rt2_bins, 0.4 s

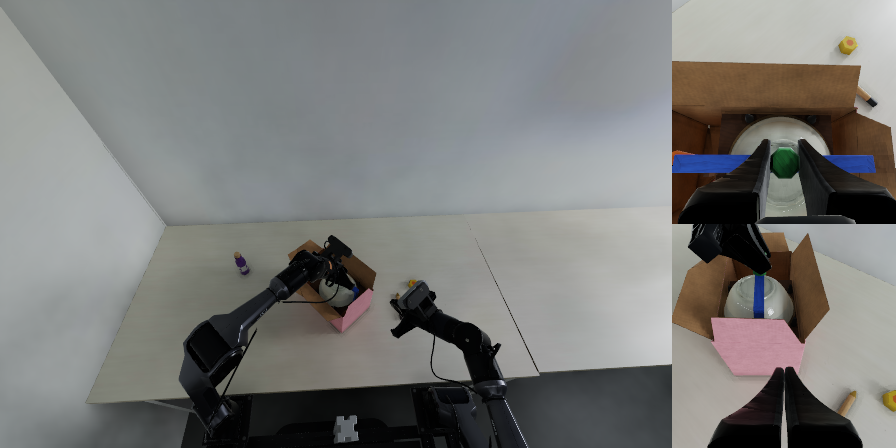R 227 -183 256, 61 50 -61, 64 -77 1, 0. L 351 -35 231, 37 -41 -83, -73 -69 1, 20. Camera -76 10 987, 64 -4 -77, -4 -100 2

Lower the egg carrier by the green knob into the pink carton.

0 128 128 128 128 128 128 255 128 128 106 130 129 129 255
